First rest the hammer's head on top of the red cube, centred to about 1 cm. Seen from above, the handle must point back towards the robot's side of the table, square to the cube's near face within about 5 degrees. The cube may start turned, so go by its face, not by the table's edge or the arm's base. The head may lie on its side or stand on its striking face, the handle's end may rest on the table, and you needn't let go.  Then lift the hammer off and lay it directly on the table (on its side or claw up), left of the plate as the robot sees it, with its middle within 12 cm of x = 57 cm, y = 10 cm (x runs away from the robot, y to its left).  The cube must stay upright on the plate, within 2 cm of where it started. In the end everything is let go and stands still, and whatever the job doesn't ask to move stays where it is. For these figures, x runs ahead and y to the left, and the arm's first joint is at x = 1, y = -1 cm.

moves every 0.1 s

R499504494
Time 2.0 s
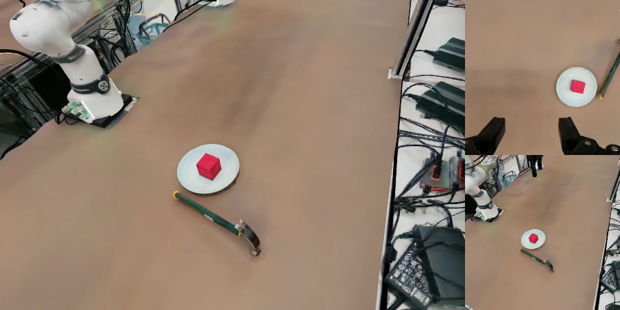C548 R487555410500600501466501406063e376492452

R499508487
R497519470500502500500
R496528455500503500500
R494539439500504500500
R493546430500505500500
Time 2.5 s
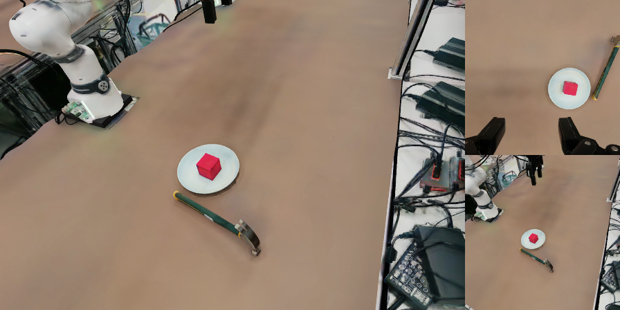C548 R486561400499600501462501407063e378493450

R493551427500506499500
R494552428500506499500
R495553431500507499500
R496552434500507499500
R498554436501507499500
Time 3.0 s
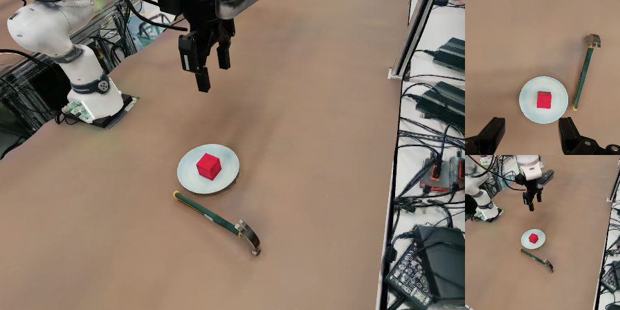C548 R481582372498600499453499412063e386497442

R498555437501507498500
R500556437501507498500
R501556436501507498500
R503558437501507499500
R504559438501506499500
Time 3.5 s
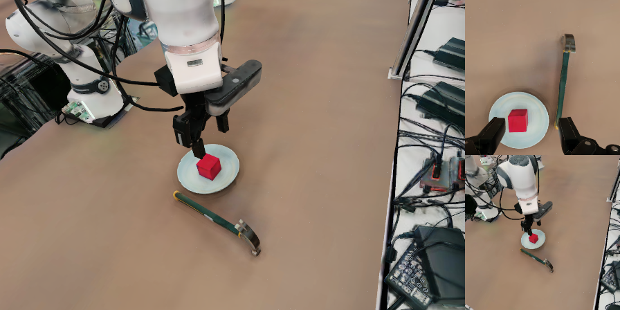C548 R477608347498600500443499418063e397505430

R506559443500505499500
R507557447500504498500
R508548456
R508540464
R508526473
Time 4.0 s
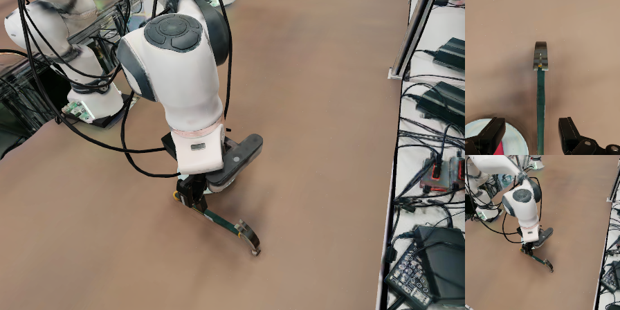C548 R475629331498600500439499421063e405517419

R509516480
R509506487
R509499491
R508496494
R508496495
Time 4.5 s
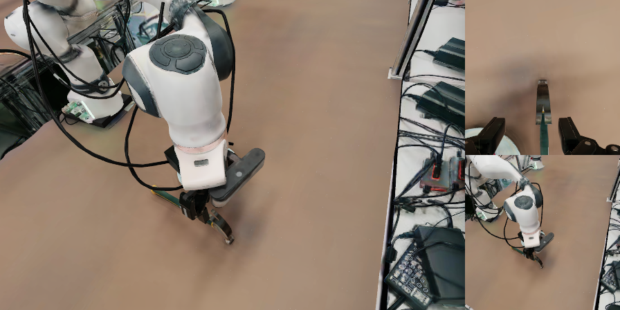C548 R475633328498600500439498421063e407521416

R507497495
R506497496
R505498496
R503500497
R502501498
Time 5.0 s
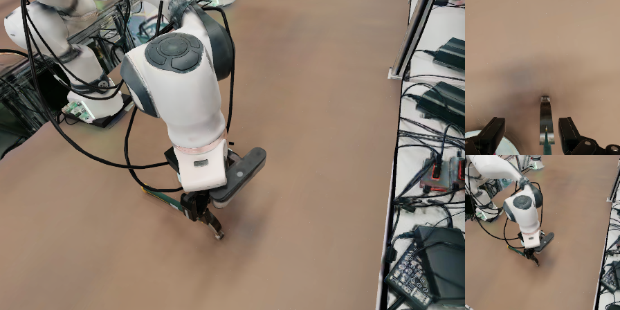C548 R477632327500600500440500420063e407521416

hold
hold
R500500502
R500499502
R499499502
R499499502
